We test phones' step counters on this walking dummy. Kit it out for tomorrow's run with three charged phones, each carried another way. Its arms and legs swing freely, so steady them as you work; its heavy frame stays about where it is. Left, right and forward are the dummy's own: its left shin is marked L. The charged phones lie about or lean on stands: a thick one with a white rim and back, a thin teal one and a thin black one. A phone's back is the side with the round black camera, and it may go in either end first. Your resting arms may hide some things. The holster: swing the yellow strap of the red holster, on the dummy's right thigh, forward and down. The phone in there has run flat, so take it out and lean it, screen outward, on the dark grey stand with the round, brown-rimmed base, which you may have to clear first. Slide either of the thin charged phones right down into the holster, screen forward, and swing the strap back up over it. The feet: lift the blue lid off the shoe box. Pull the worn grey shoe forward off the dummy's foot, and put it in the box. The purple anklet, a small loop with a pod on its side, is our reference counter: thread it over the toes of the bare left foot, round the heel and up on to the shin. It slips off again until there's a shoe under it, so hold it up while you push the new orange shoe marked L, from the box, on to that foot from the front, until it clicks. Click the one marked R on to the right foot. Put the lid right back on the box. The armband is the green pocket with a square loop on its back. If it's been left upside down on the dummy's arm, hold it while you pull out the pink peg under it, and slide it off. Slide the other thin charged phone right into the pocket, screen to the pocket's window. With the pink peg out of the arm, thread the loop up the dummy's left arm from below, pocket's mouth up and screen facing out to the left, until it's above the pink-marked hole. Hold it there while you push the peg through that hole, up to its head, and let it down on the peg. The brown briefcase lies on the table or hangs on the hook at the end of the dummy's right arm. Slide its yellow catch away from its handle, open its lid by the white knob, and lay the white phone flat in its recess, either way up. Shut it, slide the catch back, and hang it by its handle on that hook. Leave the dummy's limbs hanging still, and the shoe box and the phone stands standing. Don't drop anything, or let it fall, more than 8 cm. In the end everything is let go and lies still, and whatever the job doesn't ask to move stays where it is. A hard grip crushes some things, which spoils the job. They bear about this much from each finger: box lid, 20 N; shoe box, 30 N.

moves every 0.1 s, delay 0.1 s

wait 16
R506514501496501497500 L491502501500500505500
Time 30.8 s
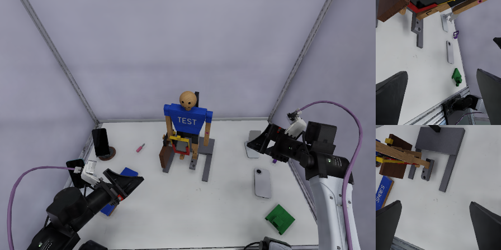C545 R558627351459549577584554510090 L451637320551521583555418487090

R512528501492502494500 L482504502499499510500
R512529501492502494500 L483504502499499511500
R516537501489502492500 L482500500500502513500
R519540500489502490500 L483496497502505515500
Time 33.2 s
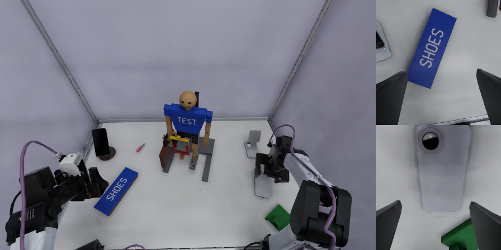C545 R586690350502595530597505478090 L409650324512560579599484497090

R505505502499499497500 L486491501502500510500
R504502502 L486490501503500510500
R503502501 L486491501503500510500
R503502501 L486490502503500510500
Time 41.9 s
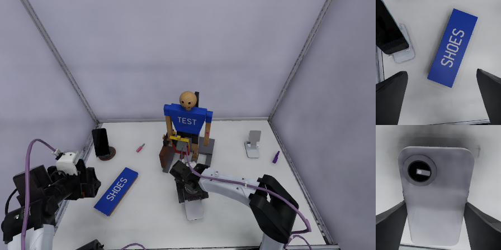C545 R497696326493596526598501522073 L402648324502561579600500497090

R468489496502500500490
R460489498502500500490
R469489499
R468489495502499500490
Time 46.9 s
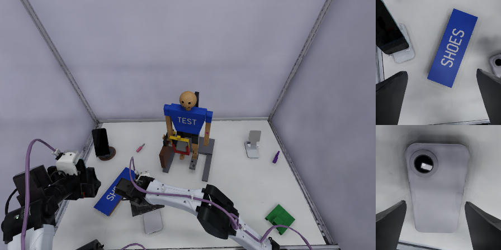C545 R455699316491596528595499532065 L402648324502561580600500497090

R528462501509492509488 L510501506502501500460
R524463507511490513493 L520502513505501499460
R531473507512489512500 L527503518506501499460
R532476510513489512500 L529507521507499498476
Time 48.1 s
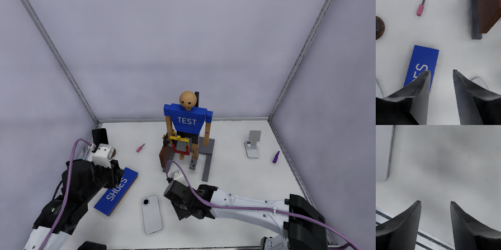C545 R491683314469587539583505555040 L430649338517545588598499481029

R517481508511489511500 L519501527510493497500
R527484506511487510500 L527502529512495497500
R520484506509489509500 L521502523510496498500
R515480508510488510500 L519501524510494497500
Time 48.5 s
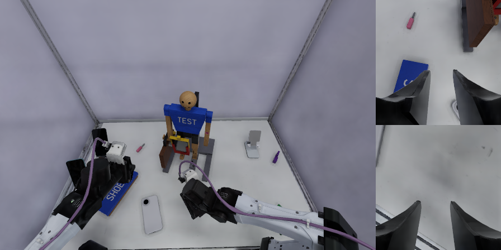C545 R501679315461581543579505561040 L439651345519540590598499480029

R514482508510486510500 L521499525511494497500
R522485508511485509500 L528499529512496496500
R515486506509488508500 L522502522510497497500
R511483506510486509500 L519501522510496497500
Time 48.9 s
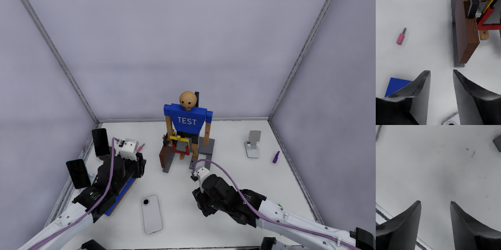C545 R510675317452575546574506567040 L448652352521533592598500478029

R511484506510485508500 L522498523512496496500
R519485508511485509500 L530499526513497496500
R513486506510487508500 L523501520510497497500
R512485504510484508500 L518497519510497497500
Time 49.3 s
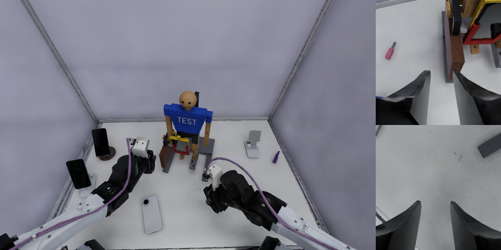C545 R517670320444568548568505573040 L458654359523526594597500476029

R510487503510483507500 L513491517511496497500
R513489503509483506500 L515491517511497497500
R512490501509484506500 L515492515509497498500
R502494496506485504500 L508489512508497498500
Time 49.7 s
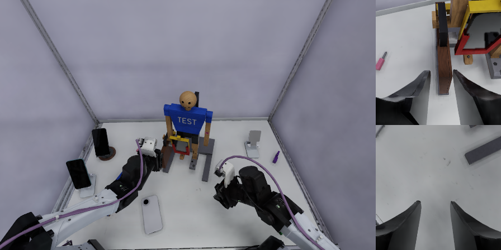C545 R523666324437560549563503578040 L464656363524520595597499475029

R500496495505486504500 L501485509507496498500
R499497496504488504500 L498485506506496498500
R502496498504489504500 L496488505505496499500
R503495499505491504500 L496491504504496500500
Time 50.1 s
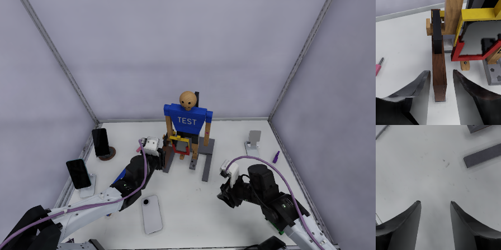C545 R526664324432557546556502583040 L466655365525516596597499475029

R501494498505490504500 L496492504503496500500
R501493498505490504500 L497494503502497500500
R501493499505491505500 L499496502
R499493499504492504500
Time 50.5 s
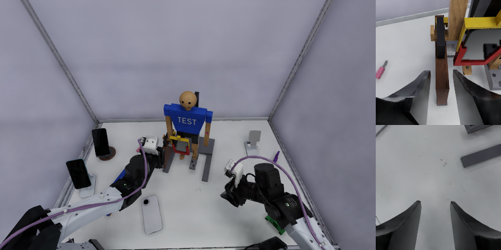C545 R529663324429555544554501584040 L465653366522513597597499478029

R496493498504492504500
R493494497504493503500 L500503500
R494494499503494503500
R494494500503495503500
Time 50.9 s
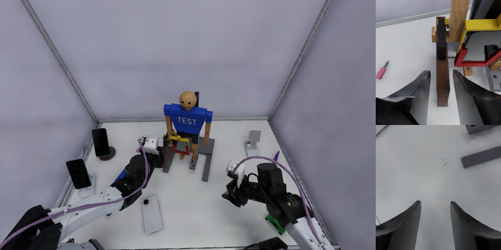C545 R529663324428554543551501586040 L465653366521513597598500478029

R494494500503496503500
R495494501503497503500
R497495502503498502500
R498496503503499502500
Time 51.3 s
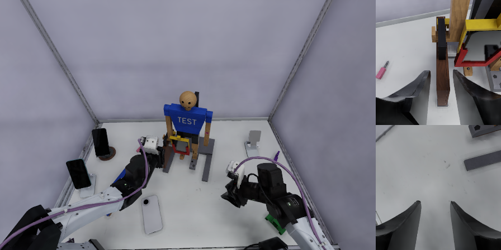C545 R528663323425553541548501588040 L465653366521513597598500478029

R499497503
R500498503
hold
hold
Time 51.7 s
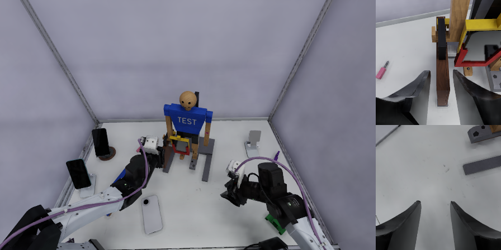C545 R528661324424550541547499588040 L465653366521513597598500478029

R501503500
R501503499
R501503499
R501503499
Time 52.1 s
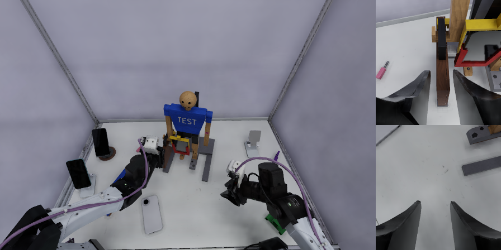C545 R528661324424550542548499588040 L465653366521513597598500478029

R501502499
hold
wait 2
L503502509
L506502516
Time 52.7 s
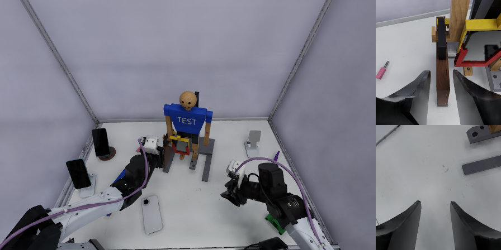C545 R528661324424550542548499588040 L465653366521513597598500478029

L508501521501501500500
L507496521
L503491519504501498500
L503488517504501498500
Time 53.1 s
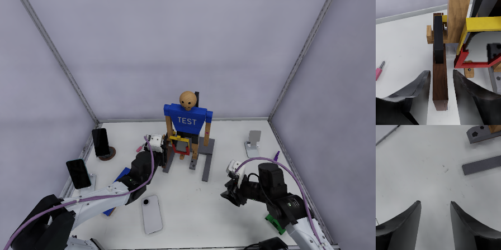C545 R528661324424550542548499588040 L467657371521517596598501478029

L503487515504501498500
L502488511504501498500
L501489510503501498500
L501491511503501499500
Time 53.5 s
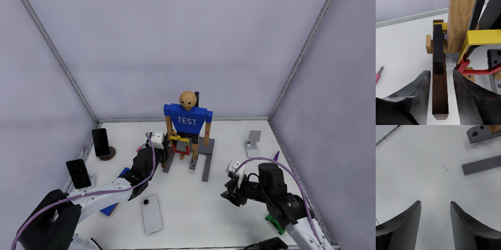C545 R528661324424550542548499588040 L468657374522516596597501478029

L501491513503500499500
L501491512503500499500
L500492508503500499500
L499490506503500499500
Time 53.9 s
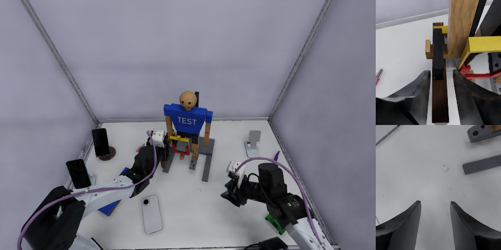C545 R528662324424550541548500588040 L469657376522516596597501478029

L499489505503500498500
L499490505503500498500
L499490504503500499500
L499492504
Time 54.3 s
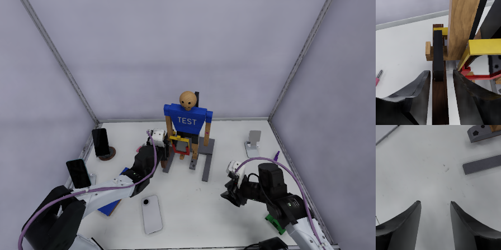C545 R528662324424550541548500588040 L469656377522515596598500478029

L499494502
L500497501
hold
hold
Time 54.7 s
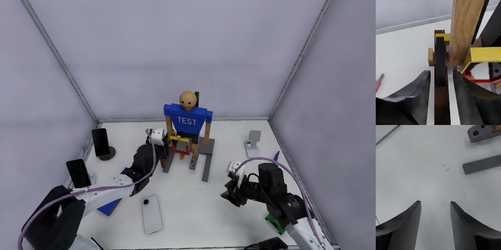C545 R528662324424550541548500588040 L468654378522513597598500478029

L500500500500501500472
L500500500500500500472
L500500500500500500483
L500500499500500500490
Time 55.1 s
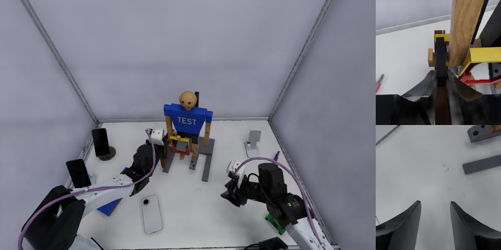C545 R528662324424550541548500588040 L469654378522513597597500477012

L500500499500500500490
L500500499500500500490
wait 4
L500496500
L499491500
L499486500
L498482500
L498482499
L498483499
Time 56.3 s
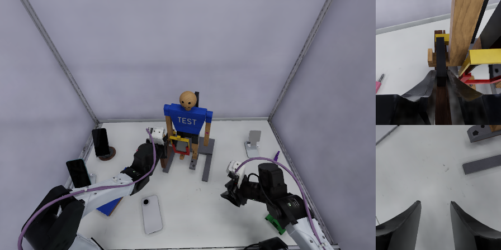C545 R528662324424550541548500588040 L469654378522515596597501477012

L498483499
L498483499
L498483499502500498490
L498483499502500498490
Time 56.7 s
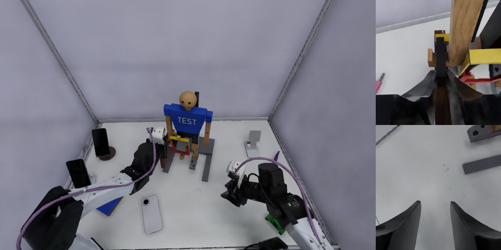C545 R528662324424550541548500588040 L469654378522516596597502477012

L498484500503500498490
L499485501503500497490
L500489501503500498490
L501494501
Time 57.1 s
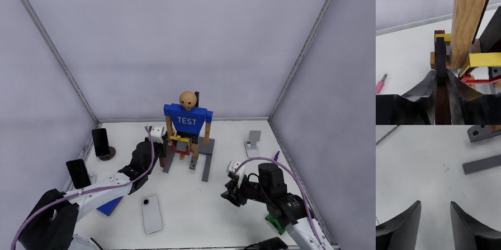C545 R528662324424550541548500588040 L468651378522515596597501477012

L501497501
L501498501
L501498501
L501498501
L501498501
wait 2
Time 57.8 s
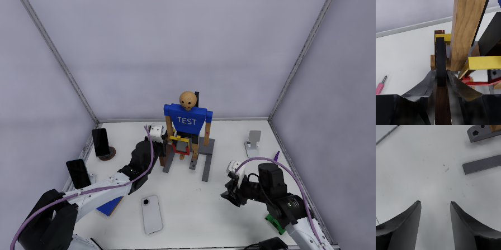C545 R528662324424550541548500588040 L468650378523513596597501477012

hold
hold
L500502500
L500502500
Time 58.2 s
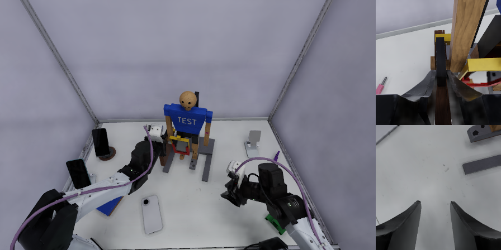C545 R528662324424550541548500588040 L468649378523513597597500477012

R489497506500496502500 L494503502
R479495511500492504500 L488504503501500499490
R466491518500488507500 L482504505
R456484522502484511500 L477504505
R461478520504486512500 L480504502
R463473519506487513500 L475504501
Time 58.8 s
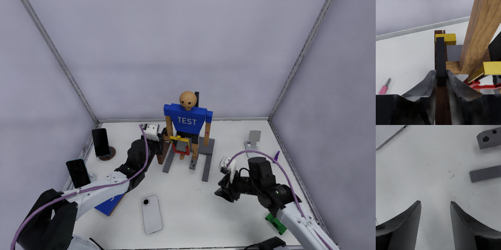C545 R521665328420551532540506591040 L463650380522512597597499478012

R463469518507487513500 L471504500
R470474513506489511500 L468507489500498495490
R479480507504492508500 L469510478500496490490
R488483502504495506500 L476514464500494484490
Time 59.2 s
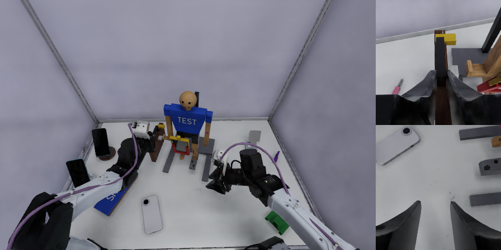C545 R513662333414544526532506595040 L454649381519509598598498481012

R490485500503496505500 L480513459500493478490
R491486500503496505500 L480510458501490475490
R492486500502496504500 L480509458501488473490
R493488500502497504500 L486510458500488471490
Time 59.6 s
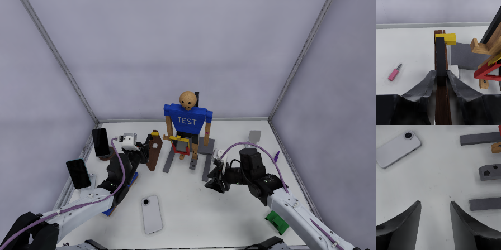C545 R512660333413542525530506595040 L448651369515505599597482486012

R495492500502498502500 L493513456498490470490
R497499500 L506515458495494471490
R500502499 L515518460492497473490
R501503500 L514520470492498479490
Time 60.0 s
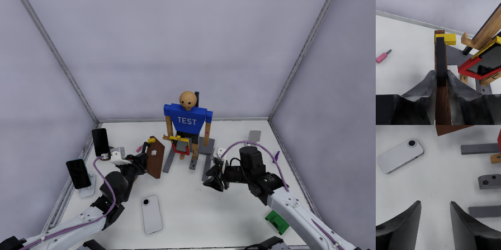C545 R510657333411538524527504596040 L449649357510498599590457490012

R501503500 L518528475488500483490
R501503500 L522535477485502487490
R501503500 L528537477484504488490
R501503500 L539536473485509488490
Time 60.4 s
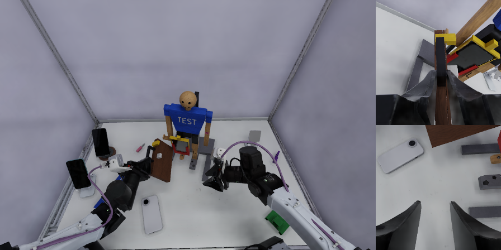C545 R510657333411538523527504596040 L454648350508497600580441492012

R501503500 L550536470485514487490
R501502500 L555535469485517487490
R501502500 L558533469485518486490
R501502500 L551528472486516487490
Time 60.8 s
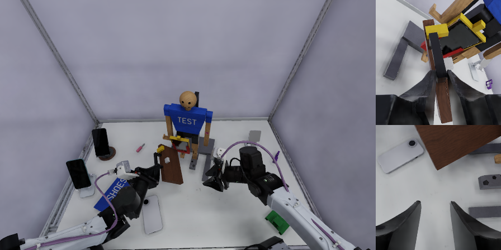C545 R510657333411538523527504596040 L466652343517503598571431490014

R501502500 L538523479488510490490
R501502500 L529518484490507491490
R501502500 L524515487491505493490
R501502500 L519514489492504494490
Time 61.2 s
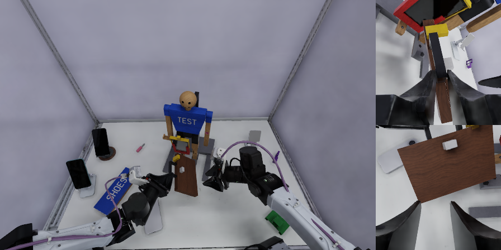C545 R510657333411538523527504596040 L479656337531508595561422487014

R501502500 L516512491494503495490
R501502500 L514512492494502496490
R501502500 L513511493495502497490
R501502500 L512509493496502497490
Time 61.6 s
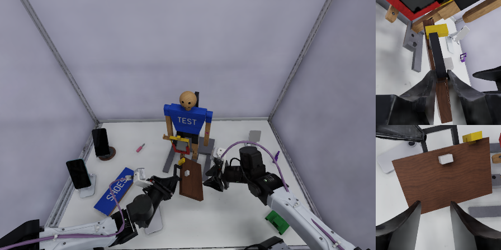C545 R510657333411539524527504596040 L483657335535510593557419487014

R501502499 L511508494496502497490
L511508493496502497490
L509508495496501497490
L507507496497501498490
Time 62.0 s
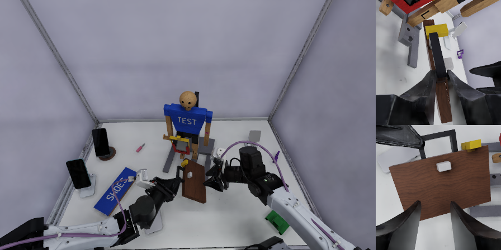C545 R510657333411539524528505596040 L486658333537510592555417487014

L505507497497500499490
L503507498
L503507498
L503508498
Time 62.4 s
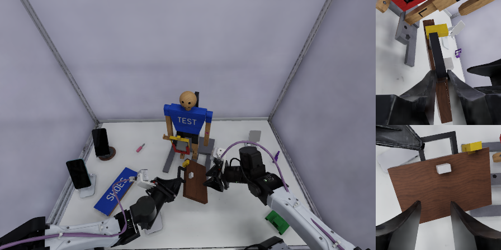C545 R510657333411539524528505596040 L487658333538510592553416488014

L502508498
L501506499
L499504500
L498503501
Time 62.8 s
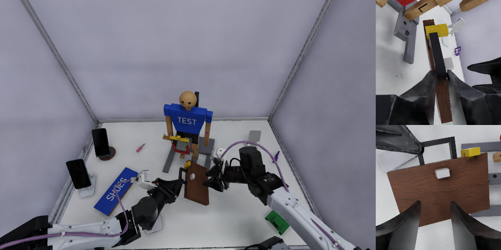C545 R510657333411539523528505596040 L488659332538511592552416488014

L498503501
L498504500
L499503500
L499502500
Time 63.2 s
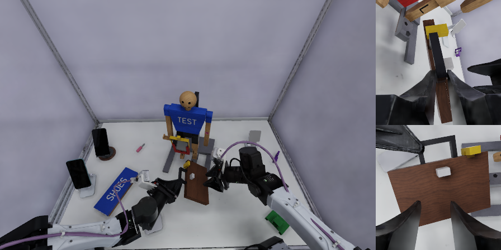C545 R510658333411539523528505596040 L488659333538512592553416489014

hold
hold
hold
hold
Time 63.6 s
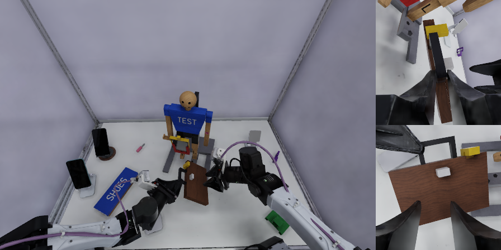C545 R510658333411539523528505596040 L487660333537513592554416490014

hold
R499498503502496500500
R499498506504493499500
R498498508505491499500
R497494511506490500500
R497489512508489500500
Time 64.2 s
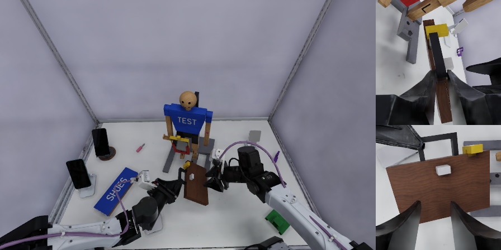C545 R510660333411541520524504597040 L487660333537513592554416490014

R496487511509488501500
R497488508507490501500
R498491504505493502500
R498492501503495502500
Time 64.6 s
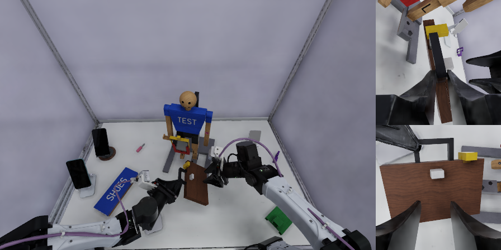C545 R510659336410541515516498599040 L487660333537513592554416490014

R498491502502496502500
R498492502501497502500
R498491503501498502500
R498492503
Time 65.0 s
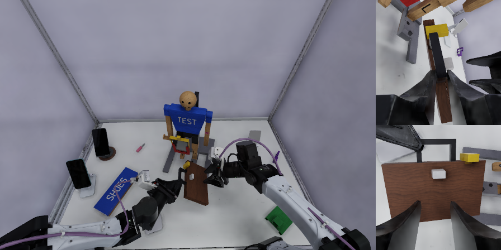C545 R509658336410540514513497599040 L487660333537513592554416490014

R499495502
R499498500
hold
hold
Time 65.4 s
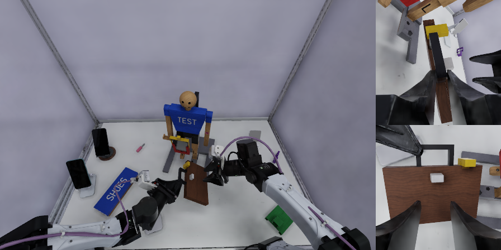C545 R509657337409539513512496599040 L487660333537513592554416490014

hold
R495505502497497502500
R489509505494494504500
R483513507491491505500
R480512508492490506500
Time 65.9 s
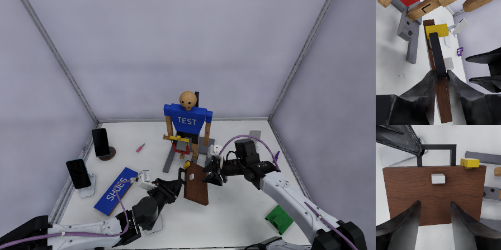C545 R508659337408539508510502600040 L487660333537513592554416490014

R483503505496491506500
R483498502500494506500
R483495500503496505500
R482496499503497504500
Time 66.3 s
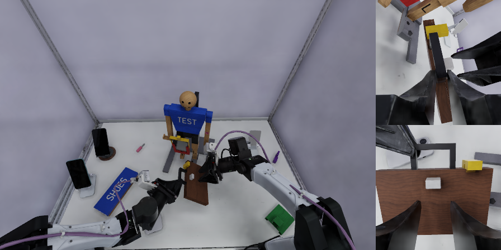C545 R504663339407536500504510599040 L487660333537513592554416490014

R484500499501498503500
R489503499
R491505499
R490506498
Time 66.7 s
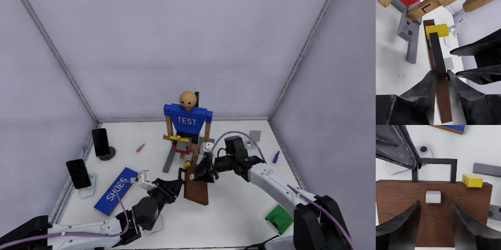C545 R500661339406533499501507600040 L487660333537513592554416490014

R489507498
R490508498
R494509499
R497509499
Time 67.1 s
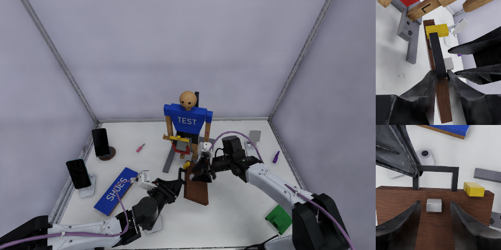C545 R497661339405532497499506600040 L487660333537513592554416490014

R499509499499502498500
R499509499499502498500
R499510499498502498500
R499510499498502498500
R500509499498502498500
